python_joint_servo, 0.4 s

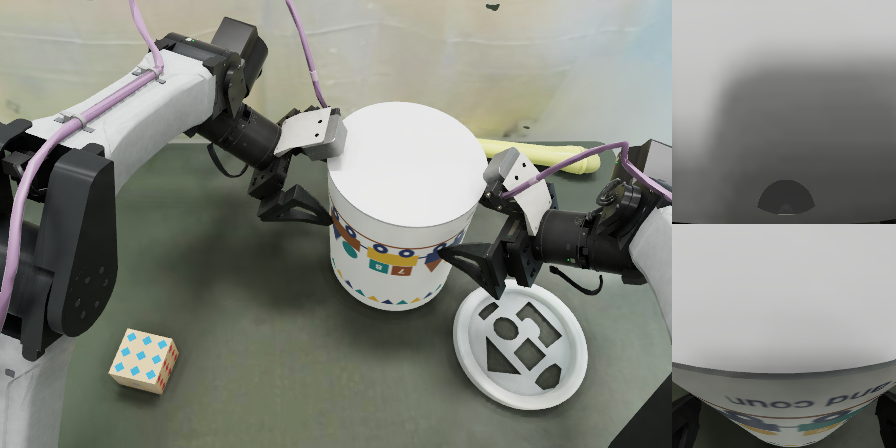R joints -26 85 57 -49 -54 -73, 311 -227 177, 47 67 -57, 81 -58 -2, 90. L joints -22 128 106 -57 56 74, 380 -70 152, -21 -81 -55, -97 22 4, 90. Camera -3 -3 713, 50 -11 -86, -5 -99 10
right.servo_j([-0.447, 1.479, 0.988, -0.852, -0.947, -1.273])
right.gripper.move(0.090)
left.servo_j([-0.377, 2.233, 1.848, -0.996, 0.979, 1.294])
left.gripper.move(0.090)

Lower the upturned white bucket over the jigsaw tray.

right.servo_j([-0.478, 1.562, 0.880, -0.644, -1.206, -1.346])
right.gripper.move(0.089)
left.servo_j([-0.377, 2.244, 1.732, -0.762, 1.285, 1.296])
left.gripper.move(0.089)
